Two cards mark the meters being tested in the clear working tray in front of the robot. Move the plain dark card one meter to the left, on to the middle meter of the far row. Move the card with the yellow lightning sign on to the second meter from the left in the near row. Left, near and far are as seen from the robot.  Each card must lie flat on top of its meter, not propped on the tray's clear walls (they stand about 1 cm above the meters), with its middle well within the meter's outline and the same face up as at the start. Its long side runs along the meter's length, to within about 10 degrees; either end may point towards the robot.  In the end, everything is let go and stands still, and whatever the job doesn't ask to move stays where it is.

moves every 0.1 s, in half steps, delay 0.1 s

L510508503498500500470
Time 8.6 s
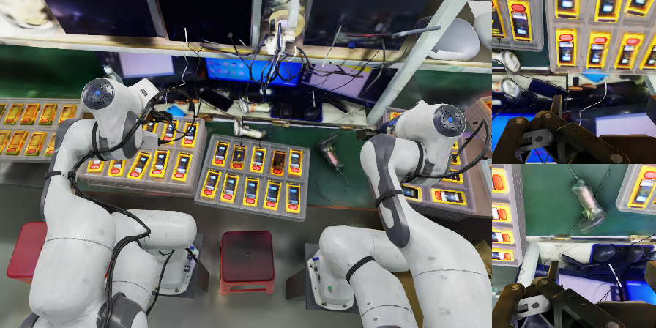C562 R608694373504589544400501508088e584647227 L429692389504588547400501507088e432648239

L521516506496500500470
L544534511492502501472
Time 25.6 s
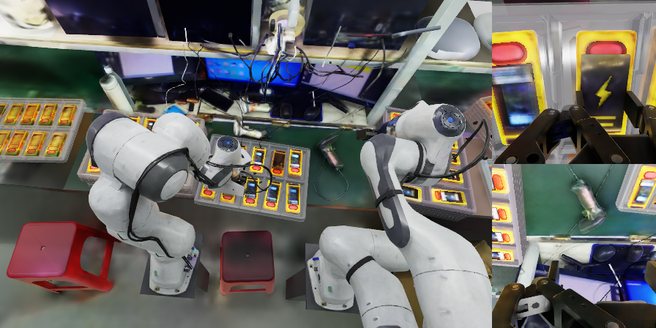C562 R608694373504589544400501508088e584647227 L490781367501600501402500519047e450623316

L498502498500500500508
L500502498500500500508
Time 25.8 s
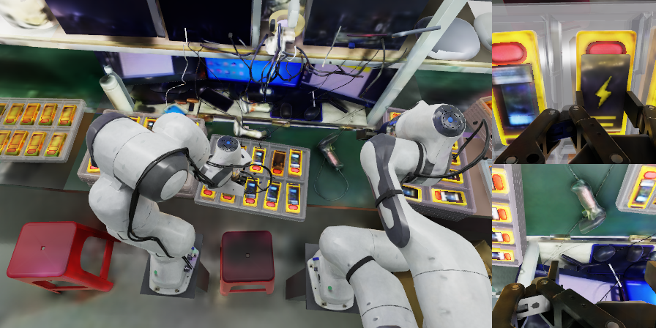C562 R608694373504589544400501508088e584647227 L490781367501600501402500519056e450623316

hold
hold
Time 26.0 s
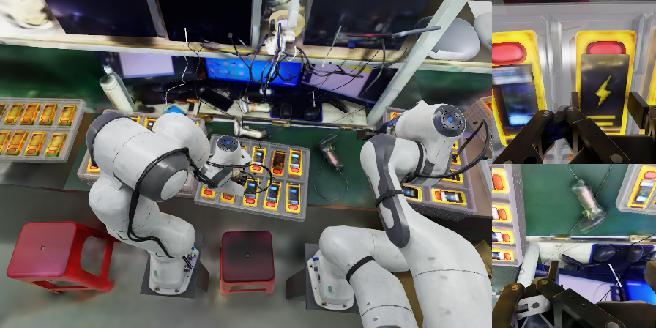C562 R608694373504589544400501508088e584647227 L490781367500600501402500519054e450623316

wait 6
L498488500
L498476500
L509454505
L517432510
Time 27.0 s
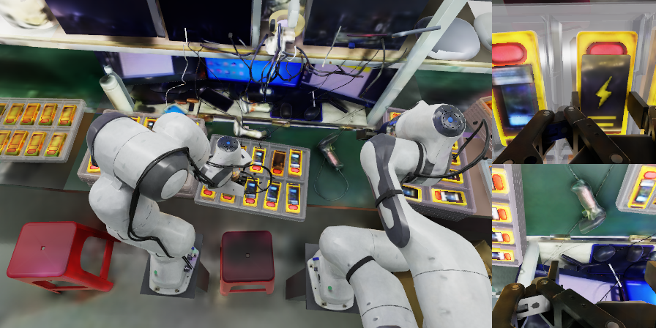C562 R608694373504589544400501508088e584647227 L490781367501600500402501518054e450623315

L541432525
L565438537
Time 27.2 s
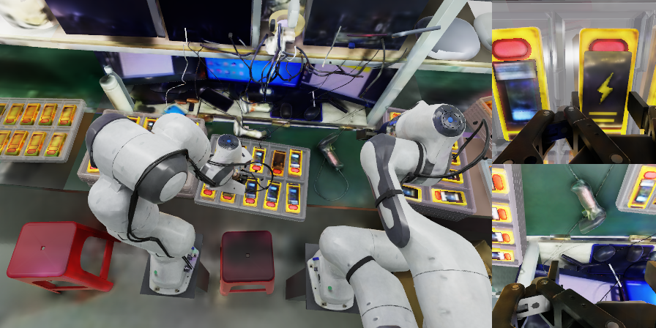C562 R608694373504589544400501508088e584647227 L491778369501600500402500518054e450622314

L564454531
L572470532498502500509
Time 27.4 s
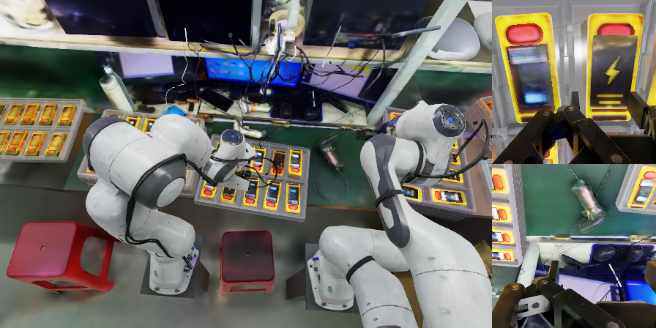C562 R608694373504589544400501508088e584647227 L497774373501600502402501519055e450622312

L577482535496502502509
L585492540496502502508
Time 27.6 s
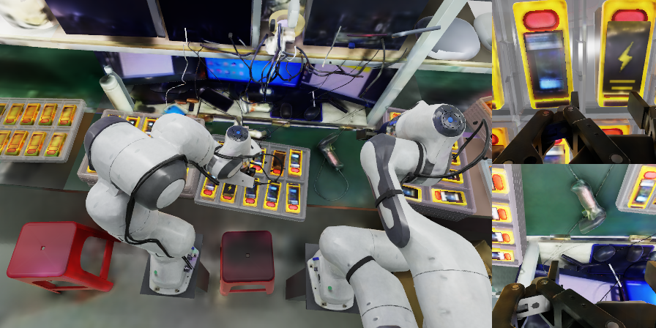C562 R608694373504589544400501508088e584647227 L502772376501600503402501519063e450622314

L570500530494502501500
L574506531494502501500
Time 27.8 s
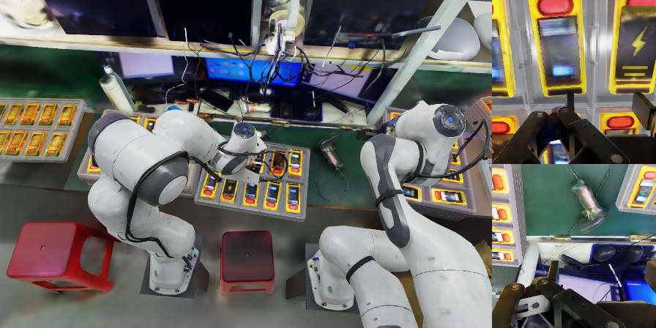C562 R608694373504589544400501508088e584647227 L506771378501600503402501520063e451623316

L577506535492500501500
L586504542494500503500
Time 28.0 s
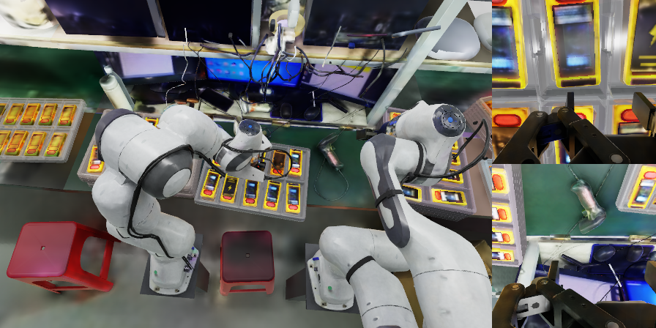C562 R608694373504589544400501508088e584647227 L512772381502600503402502520063e453625321

L569500534494500503500
L573500536494502503500
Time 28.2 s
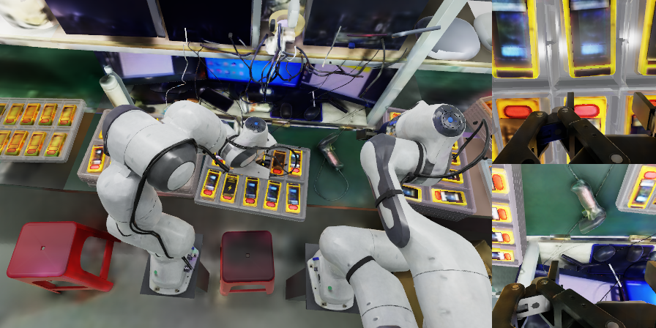C562 R608694373504589544400501508088e584647227 L516772383502600502402502520063e454626324

L573502540
L582500547
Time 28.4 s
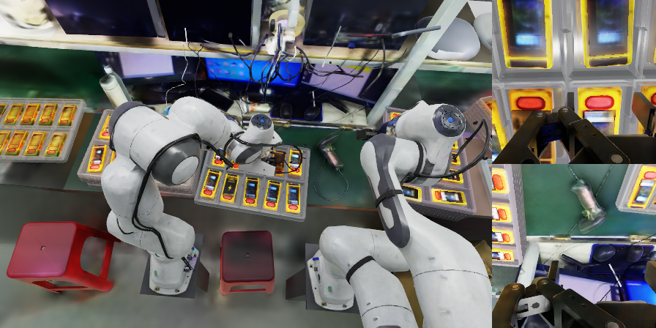C562 R608694373504589544400501508088e584647227 L522772386503600502402502520063e456628329

L565500537
L569502540
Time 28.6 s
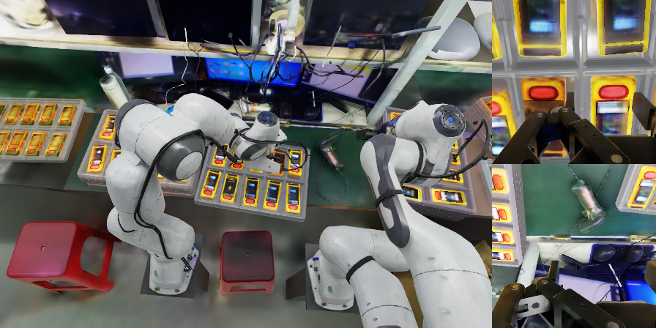C562 R608694373504589544400501508088e584647227 L527772389503600501402503520063e458630332

L565504539
L565502541
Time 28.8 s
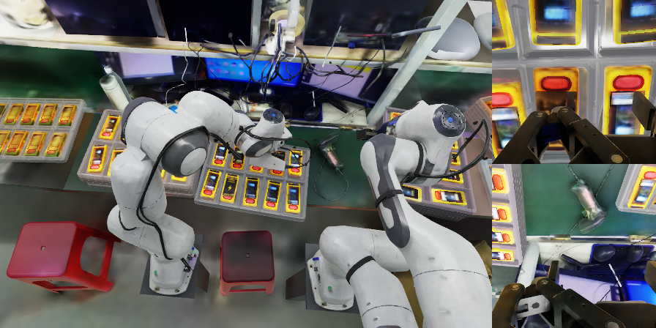C562 R608694373504589544400501508088e584647227 L531772390503600501402503520063e460631334

L559502535
L550504532
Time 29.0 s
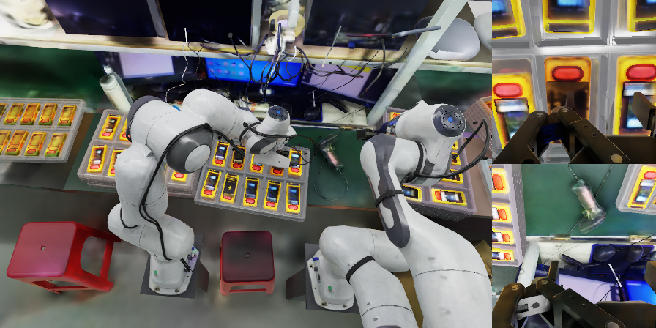C562 R608694373504589544400501508088e584647227 L535772393503600501402503520063e462633337

L542506527
L535506524499500506500
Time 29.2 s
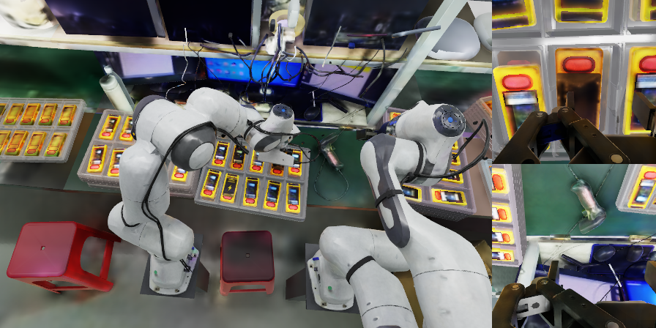C562 R608694373504589544400501508088e584647227 L539773395503600501402503520063e463635339

L529504521499500506500
L526502517499500506500
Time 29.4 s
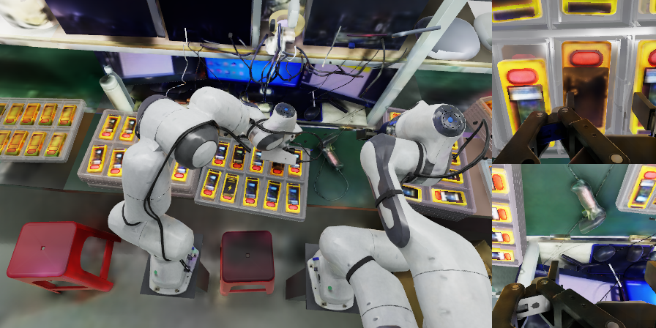C562 R608694373504589544400501508088e584647227 L540774396503600501402503520063e464636340

L522500514
L518504512
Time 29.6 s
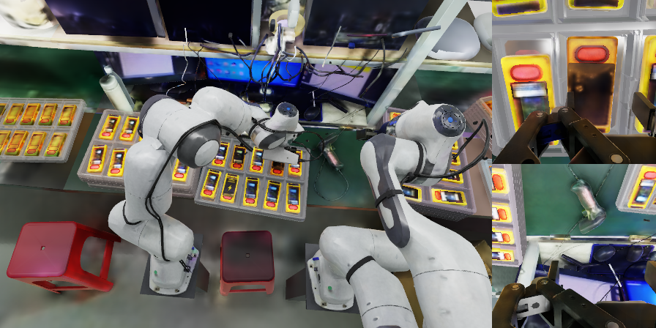C562 R608694373504589544400501508088e584647227 L542774397503600500402503520063e465638341

L515506510
L513508510
